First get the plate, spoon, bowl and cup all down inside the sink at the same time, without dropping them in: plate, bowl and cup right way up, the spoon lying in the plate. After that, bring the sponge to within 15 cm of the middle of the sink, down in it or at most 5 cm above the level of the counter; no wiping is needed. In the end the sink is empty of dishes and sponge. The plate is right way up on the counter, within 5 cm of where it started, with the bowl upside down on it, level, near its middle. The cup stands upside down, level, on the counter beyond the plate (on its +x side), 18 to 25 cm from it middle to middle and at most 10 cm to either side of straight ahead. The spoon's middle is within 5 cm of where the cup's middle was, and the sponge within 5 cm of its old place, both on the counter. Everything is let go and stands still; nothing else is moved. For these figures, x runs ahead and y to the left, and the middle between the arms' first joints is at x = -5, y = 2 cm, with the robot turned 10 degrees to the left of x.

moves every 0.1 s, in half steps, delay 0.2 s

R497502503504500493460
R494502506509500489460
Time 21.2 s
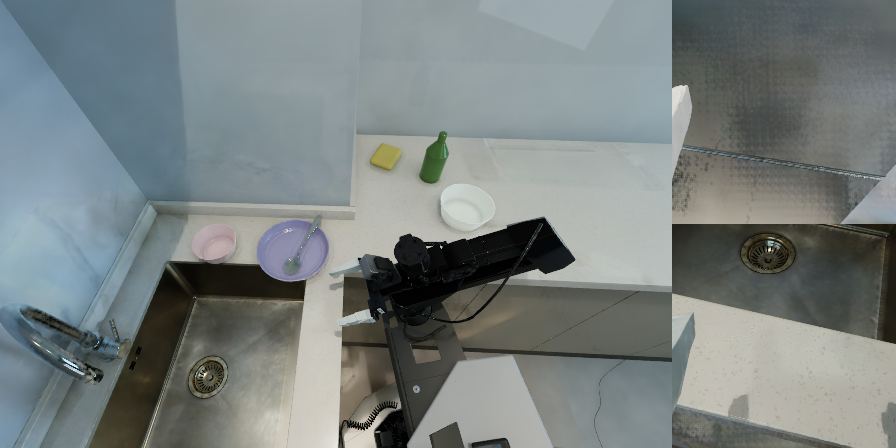C554 R498661319409540487485498599101 L521657156407535488488503599101

R491506508516500479460
R488510511519502471460
R484512515522504465472
R483514520525504462488
R483516522525502459500
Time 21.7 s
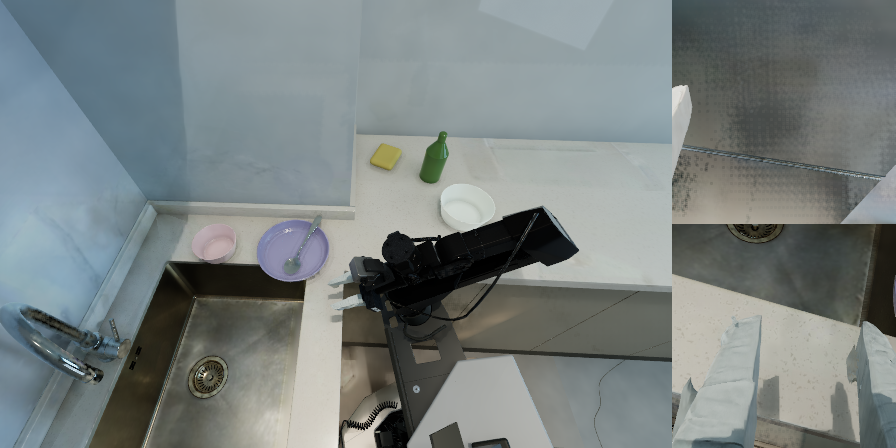C554 R496662321415553492483489598035 L521657156407535488488503599101

R483518522525502459500
R483518514522496459500
R483518520523502461500
R481516524523502461500
R481518518520496461500
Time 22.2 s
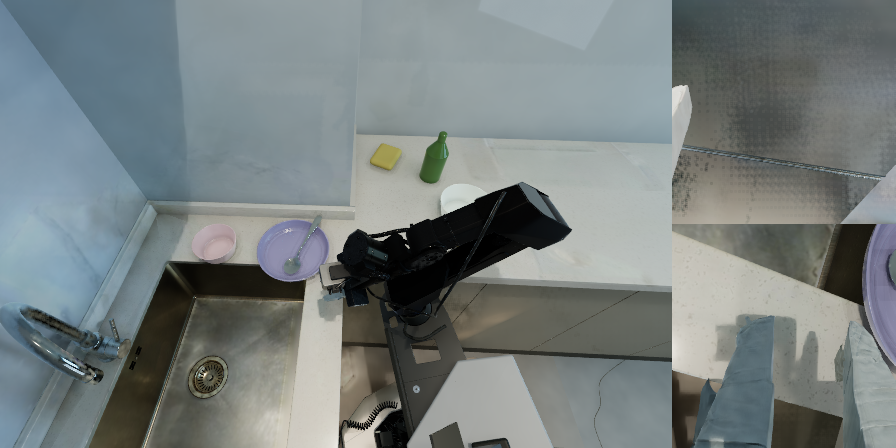C554 R492664327435575507480473594028 L521657156407535488488503599101

R481518529523502461500
R481518529523502461500
R480520528522500459500
R480524528520500461500
R487518521512500475500
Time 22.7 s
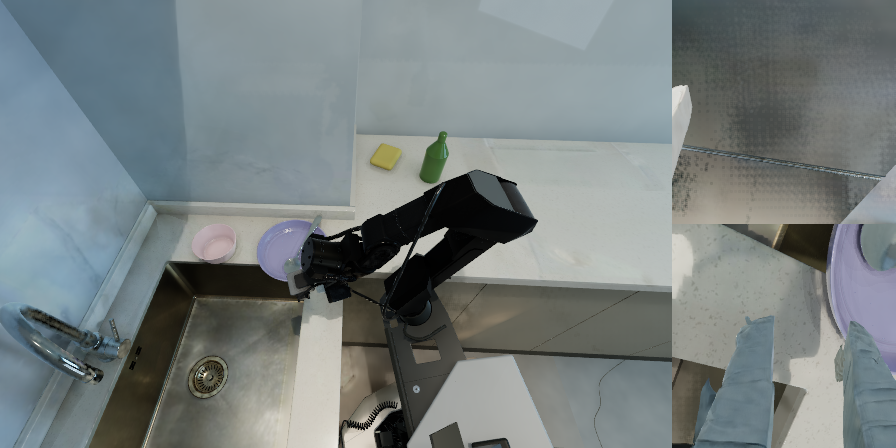C554 R488667333459588523468462587028 L521657156407535488488503599101

R491520517509500480500
R493516518510502482500
R491516517509500483500
R494510511506500489500
R497510508503502494500
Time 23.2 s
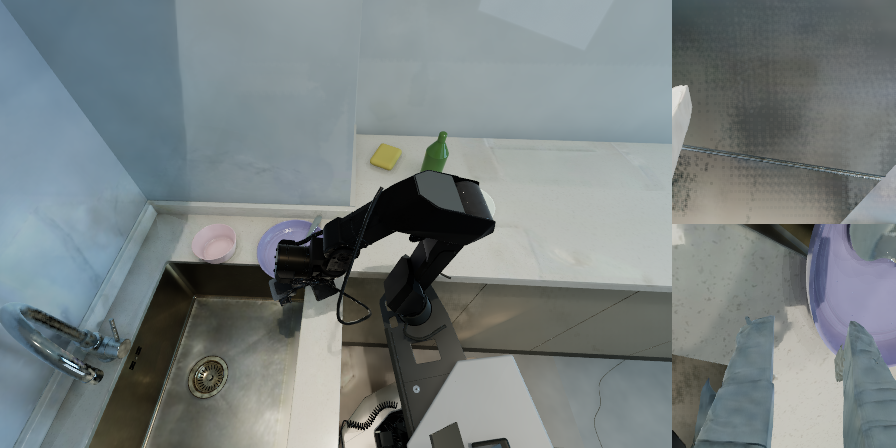C554 R485671338476591533460460583028 L521657156407535488488503599101

R496510507
R497512508503500497500
R497514508
R498516507501500496500
R500510506
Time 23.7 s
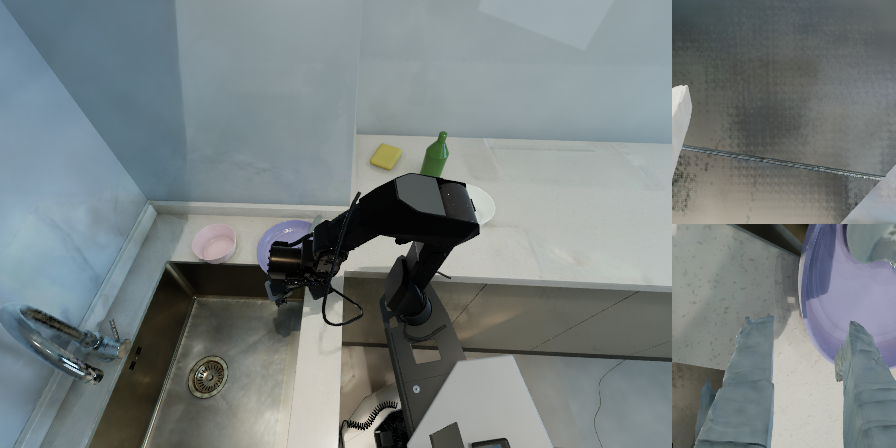C554 R484673340480591535458459581028 L521657156407535488488503599101

R500504503
hold
hold
hold
hold
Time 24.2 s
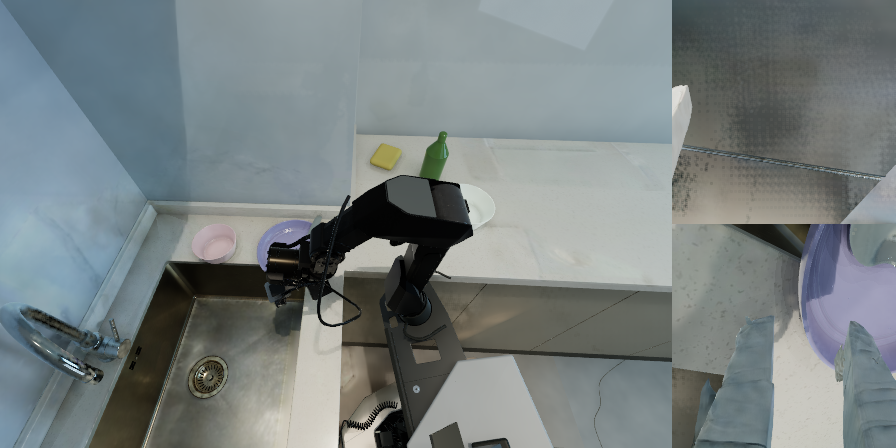C554 R483675341482591536458460581028 L521657156407535488488503599101

R497516506
R493532510
R494550517
R494556520
R498550518
R500540514
R501524507500502497472
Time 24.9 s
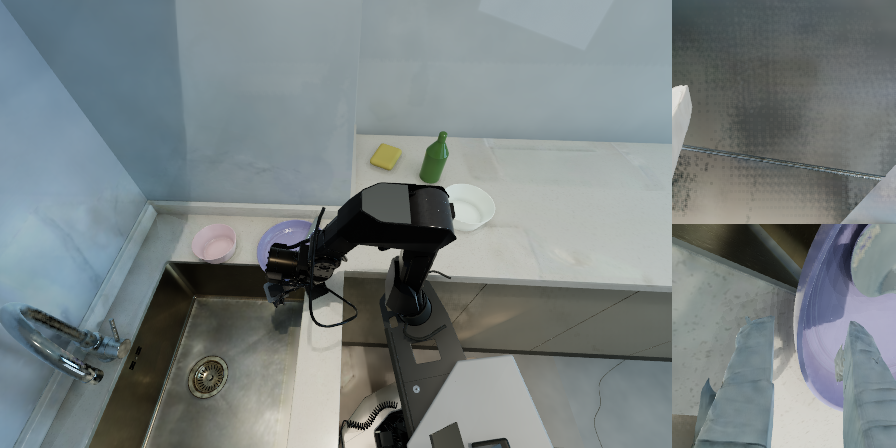C554 R481683344480591536458458581028 L521657156407535488488503599101

R503510503500502497472
R503504500499500499486
hold
hold
hold
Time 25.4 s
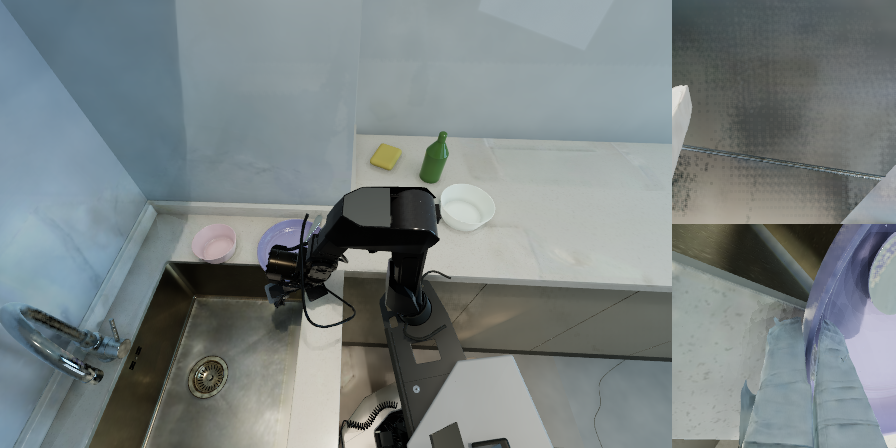C554 R481687345482592536458460581004 L521657156407535488488503599101

R501480496
R503460494
R499450493
R490448493501500507496
R493466496503500506497
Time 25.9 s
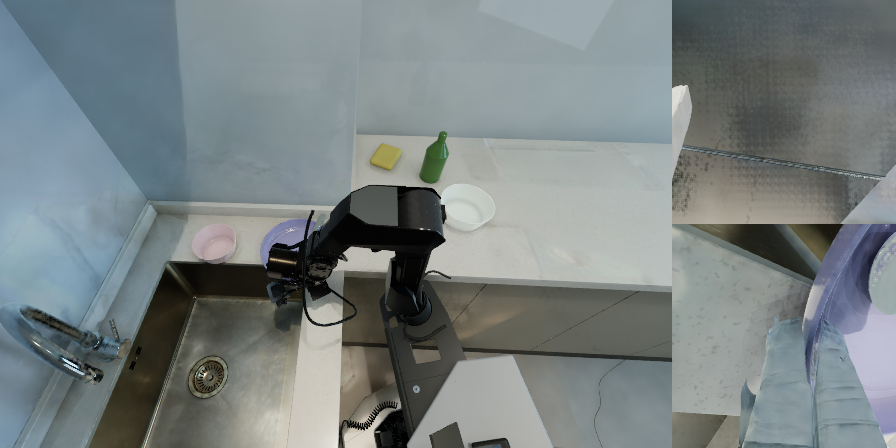C554 R483684344485592535457462582004 L521657156407535488488503599101

R493482498
R494492500
R496494501
R496494501
R496494501
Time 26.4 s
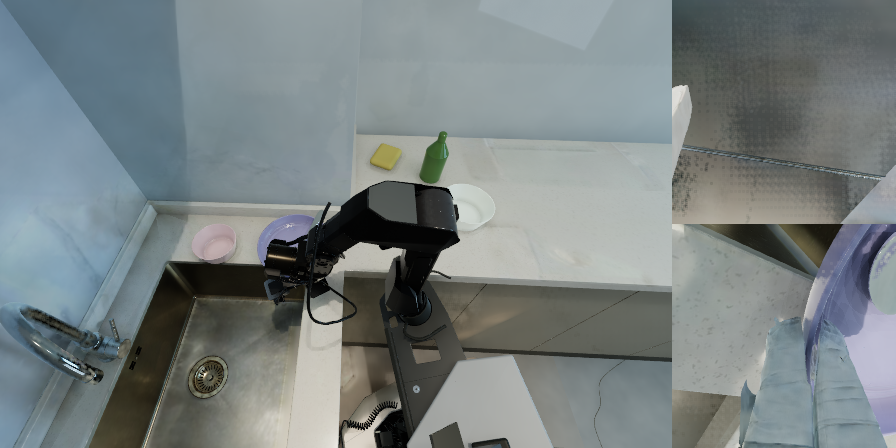C554 R482679343483592536457460581004 L521657156407535488488503599101

R496494501
R496494501
R496494501
R496496501
R497496500
R497496500
R497496500
R497496500
R497496500
R497496503
R497498503
R497498500
R497498500
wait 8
R493482490
R488464479
R473470454499500501497
R463486439
R462502431497496497497
R466512430499498496497
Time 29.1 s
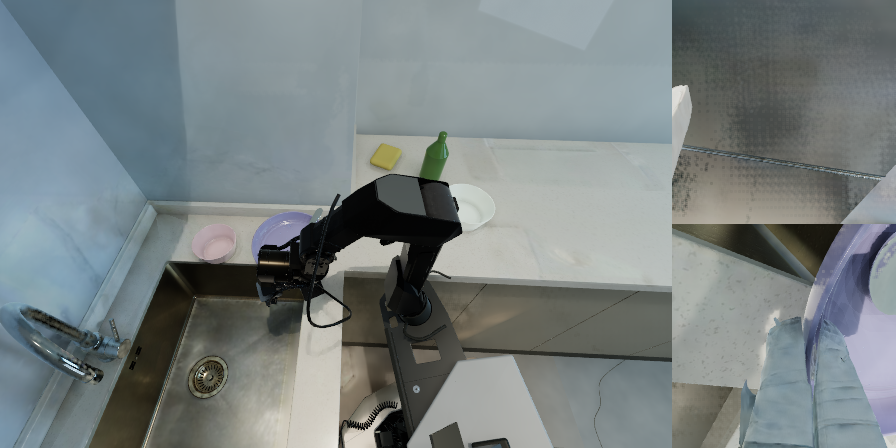C554 R479673339482591538461458582004 L521657156407535488488503599101

R467516429
R467520426499498493497
R477516447500498494497
R478520449502498493497
R477520442501502496497
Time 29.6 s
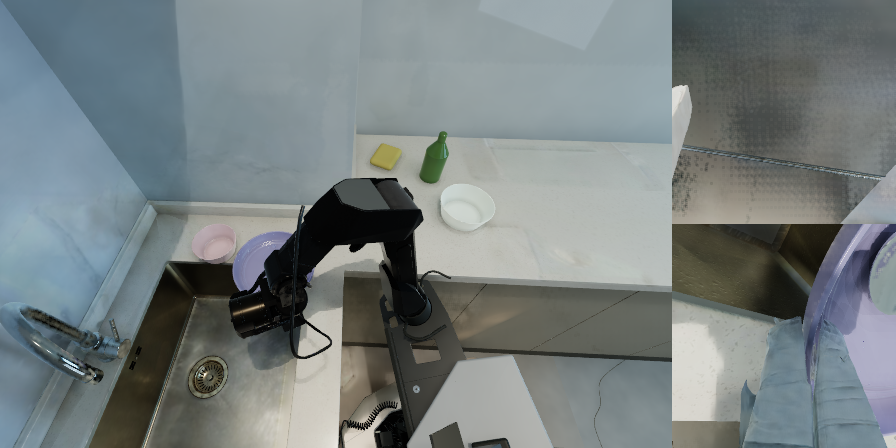C554 R470674323481591536463459583004 L521657156407535488488503599101

R470524429
R481522446503498494497
R482528450504500493497
R478532446503502494497
R473538434
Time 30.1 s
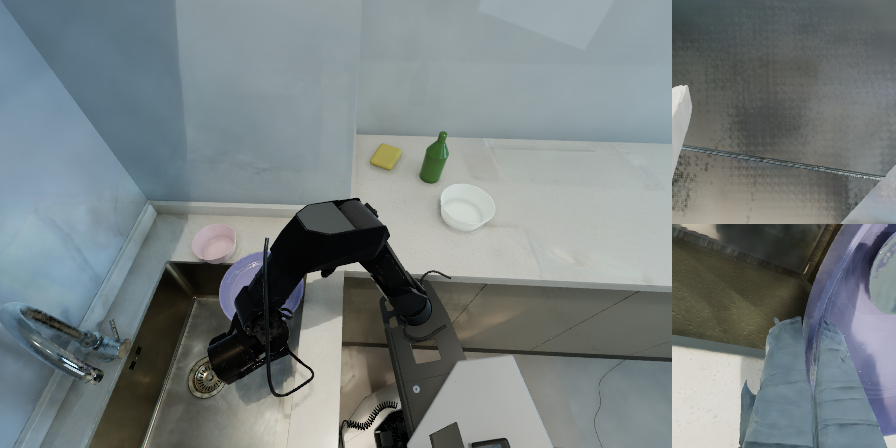C554 R464677310482591537465459584004 L521657156407535488488503599101

R485532453503500494497
R484546466503500494497
R479560473503502494497
R474572470503504497497
R486556480503504494497
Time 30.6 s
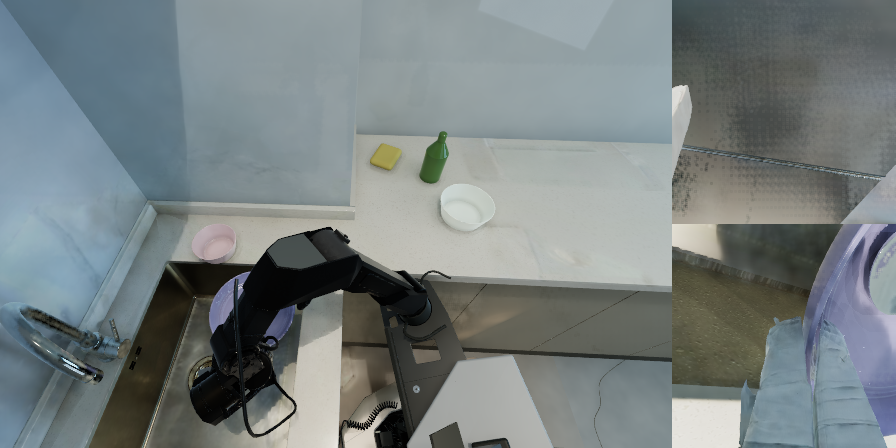C554 R458684298484591537466460585004 L521657156407535488488503599101

R490560490503504494497
R489570497501504496497
R486582500501506496497
R496564504503504494497
R497566508503502494497
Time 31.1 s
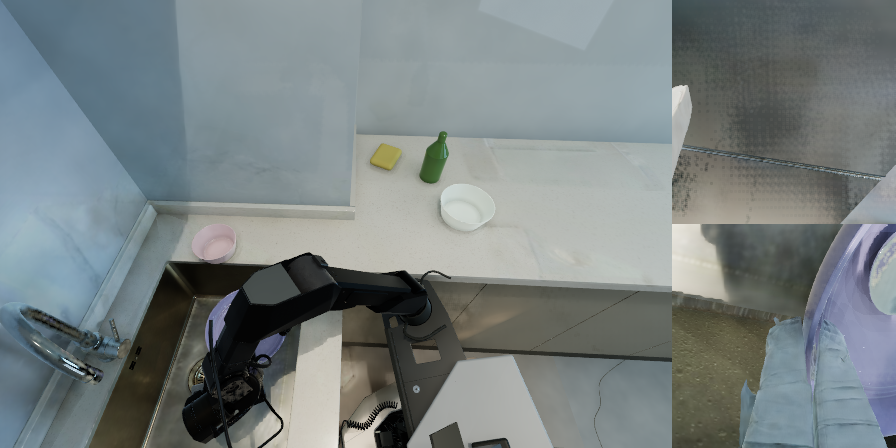C554 R452698293484592537470460587004 L521657156407535488488503599101

R496572510
R494582514501504496497
R505564514502504493497
R505566514503502494497
R501572513
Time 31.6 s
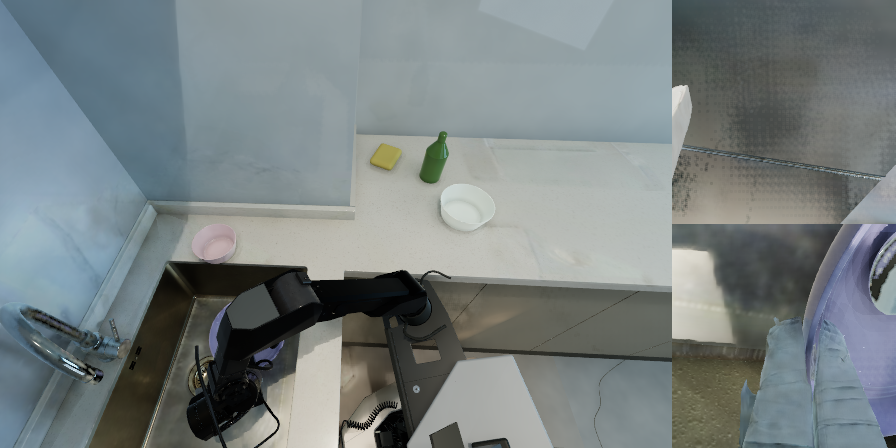C554 R449713295485592537473460587004 L521657156407535488488503599101

R501576513
R510560513503502492497
R511552509502502493497
R506544506
R504542504
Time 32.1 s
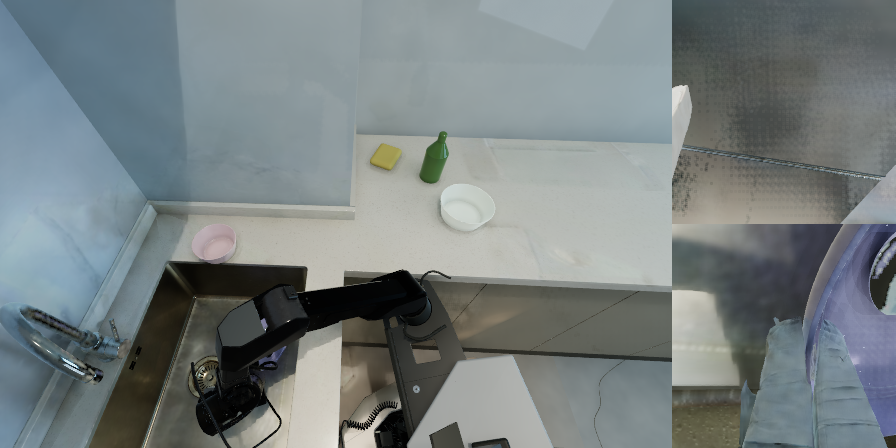C554 R448727297487591538473460587004 L521657156407535488488503599101

R508536506
R508530506
R507524504
R507522502
R507520502
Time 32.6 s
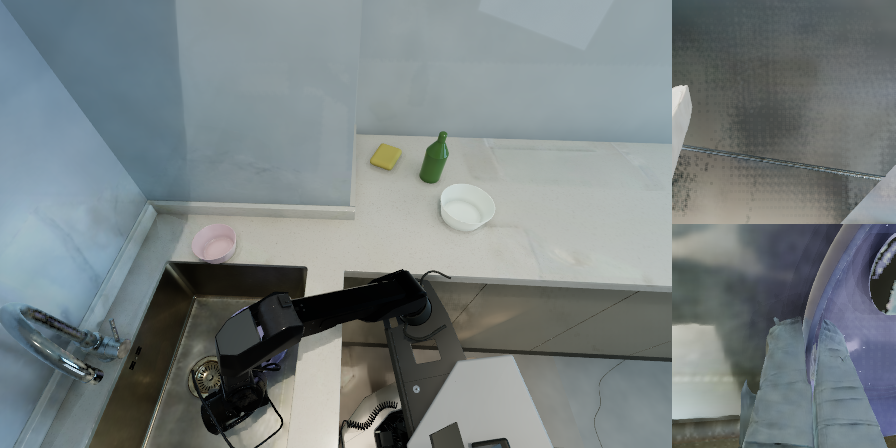C554 R448734297487591538473460587004 L521657156407535488488503599101

R504520501
R504520501
R504514501
R506508503
R504504501
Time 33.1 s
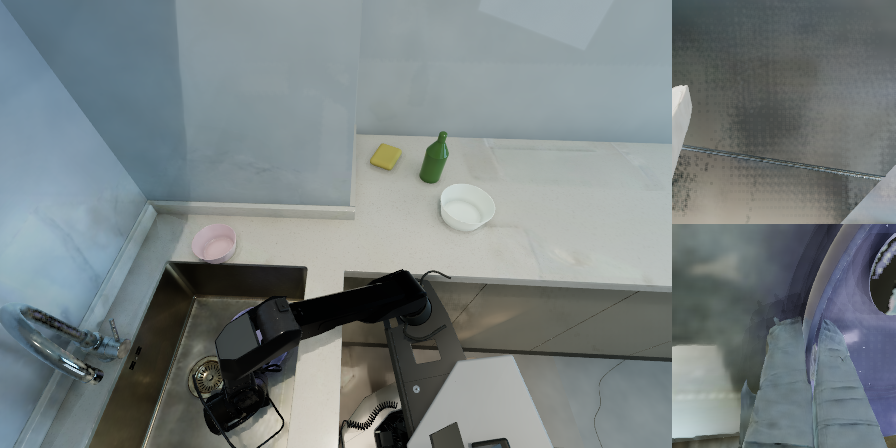C554 R448738297488591539473459587004 L521657156407535488488503599101

R504504501
R504504501
R504504501
R504504501
R504504501
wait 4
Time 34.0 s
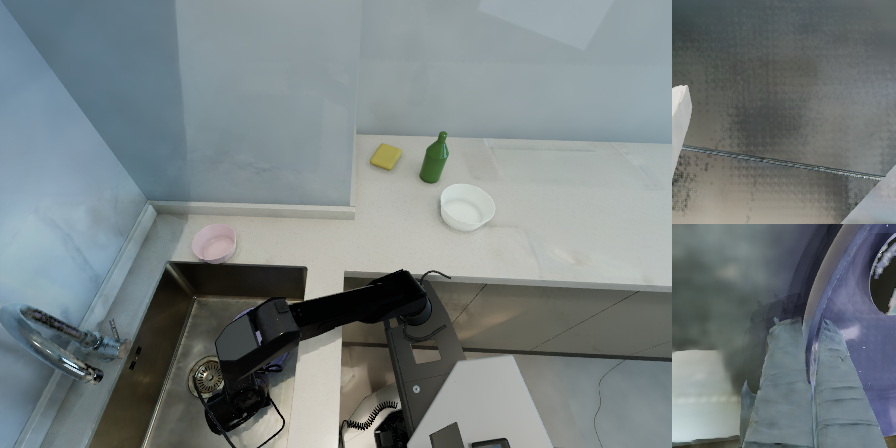C554 R449739297488592538473460587004 L521657156407535488488503599101

R500498500500500500525
R500500500500500500525
R500500500500500500517
hold
hold
hold
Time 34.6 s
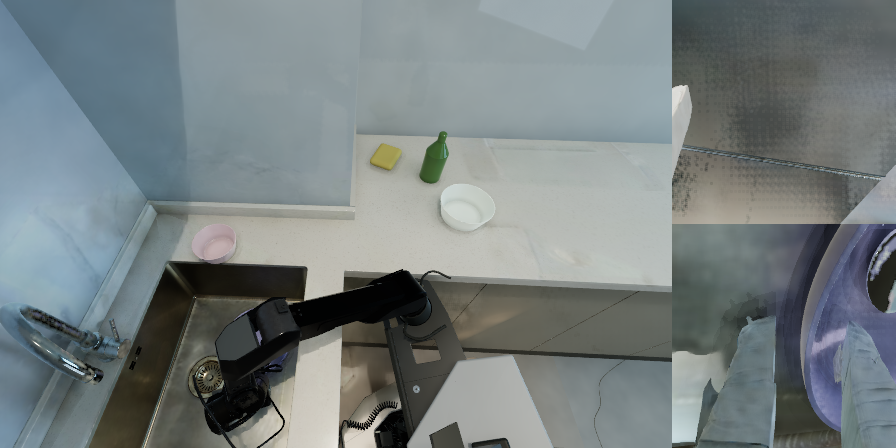C554 R449739297488592538473460587027 L521657156407535488488503599101

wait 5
R503478492
R506458483
R503424475499504501500
R501400469496506504500
R489392497490518507500
R481396524486530508500
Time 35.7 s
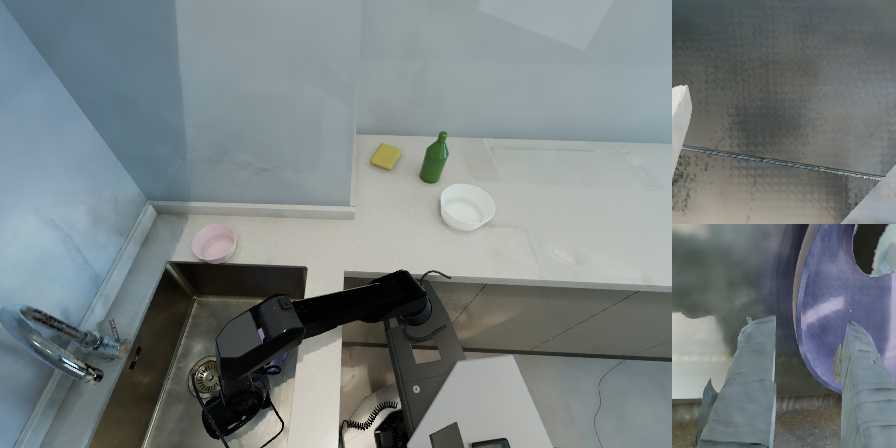C554 R451731296491591540474459588027 L521657156407535488488503599101

R477406548484538510509
R476414556486540511509
R478422560487540510505
R479428562487540510500
R479432565487540510500
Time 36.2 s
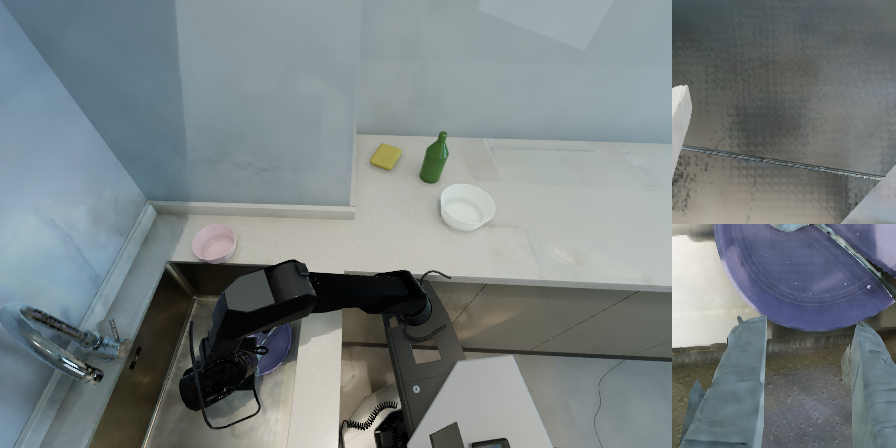C554 R448710303496595532501468595035 L521657156407535488488503599101

R480436566487538510500
R480438566486538511500
R483438566486540511500
R485440570488540511500
R483442569488538511500
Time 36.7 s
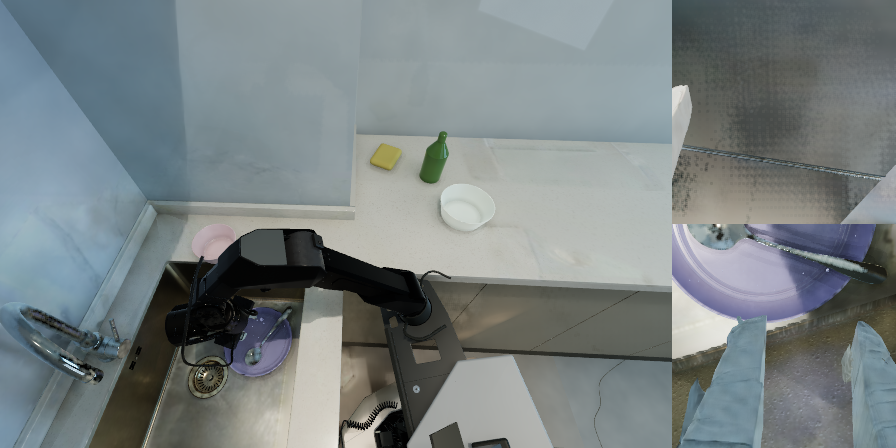C554 R444696318499598521534480592036 L521657156407535488488503599101

R486444569487538513500
R486444569488540511500
R489444569488540511500
R488448568488538514500
R490450571490538513500
